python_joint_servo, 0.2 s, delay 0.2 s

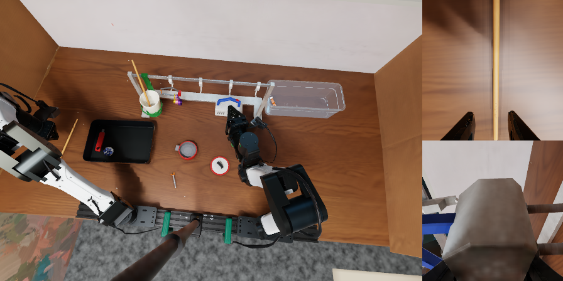R joints 26 96 25 66 3 93, 392 -86 170, 93 35 -11, -11 0 -99, 41. L joints 52 127 108 -71 0 57, 257 595 87, 0 1 -100, -8 -100 -1, 24. Camera 17 -44 871, 34 2 -94, 10 -100 1
right.servo_j([0.457, 1.682, 0.428, 1.154, 0.056, 1.625])
right.gripper.move(0.041)
left.servo_j([0.916, 2.223, 1.877, -1.236, -0.004, 0.995])
left.gripper.move(0.024)

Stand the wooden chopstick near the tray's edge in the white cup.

right.servo_j([0.420, 1.848, 0.552, 1.217, 0.020, 1.615])
right.gripper.move(0.000)
left.servo_j([0.891, 2.285, 1.745, -1.051, -0.002, 0.967])
left.gripper.move(0.028)
